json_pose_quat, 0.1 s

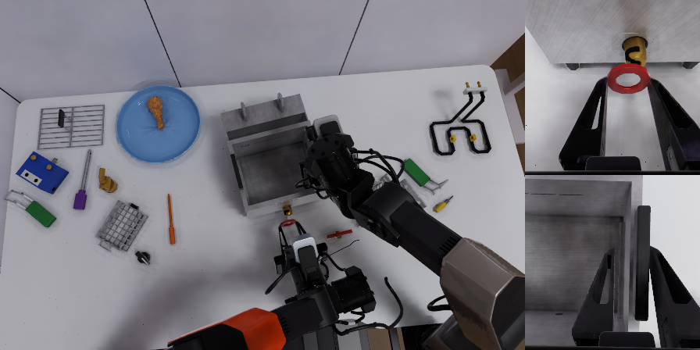R 397 -112 143, 68 11 -73, 18 -98 2, 25. L 264 -47 59, 89 17 -43, 18 -98 -2, 32. Camera 168 20 837, 27 -3 -96, -10 -100 0
{"right": {"position": [0.397, -0.112, 0.143], "rotation": [0.026, -0.926, -0.087, -0.367], "gripper": 0.025}, "left": {"position": [0.264, -0.047, 0.059], "rotation": [0.055, -0.842, -0.069, -0.533], "gripper": 0.032}}

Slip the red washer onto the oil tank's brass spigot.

{"right": {"position": [0.397, -0.114, 0.141], "rotation": [0.020, -0.926, -0.089, -0.366], "gripper": 0.026}, "left": {"position": [0.264, -0.046, 0.059], "rotation": [0.055, -0.842, -0.070, -0.533], "gripper": 0.000}}
